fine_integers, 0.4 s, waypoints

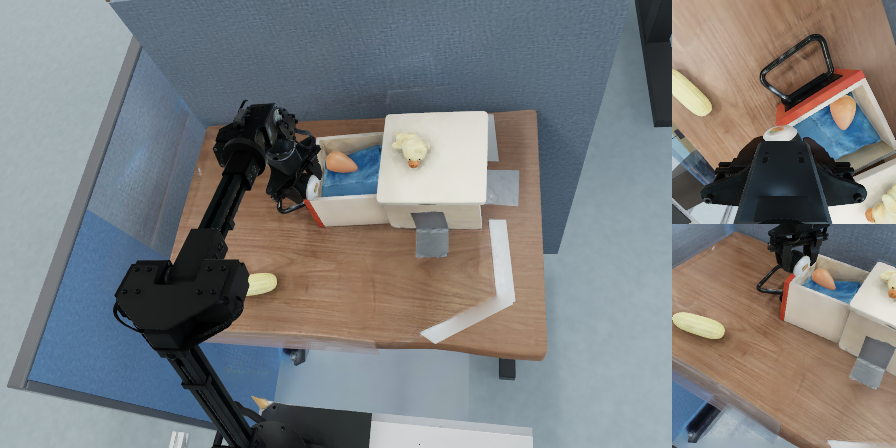R 366 24 130, 2 1 -100, 88 -47 1, 39. Camera 12 -249 767, 40 29 -87, 17 -96 -24
36648,2382,12995,-26900,-16211,-317,3863

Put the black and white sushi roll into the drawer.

42025,-4741,9979,-22761,-21604,-174,0
